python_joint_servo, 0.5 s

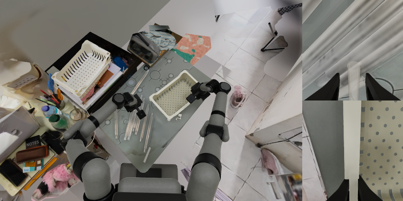R joints -38 13 11 -42 -73 -62 -81, 532 -268 56, -6 17 -98, 74 67 7, 9. L joints -36 33 -52 -89 -48 -13 -76, 466 109 28, 2 3 -100, -61 79 1, 31. Camera 47 6 1154, 39 -1 -92, 2 -100 2
right.servo_j([-0.662, 0.233, 0.196, -0.724, -1.281, -1.078, -1.420])
right.gripper.move(0.009)
left.servo_j([-0.629, 0.583, -0.899, -1.546, -0.841, -0.220, -1.319])
left.gripper.move(0.031)

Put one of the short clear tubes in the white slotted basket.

right.gripper.move(0.005)
left.servo_j([-0.628, 0.583, -0.905, -1.547, -0.849, -0.216, -1.316])
left.gripper.move(0.007)
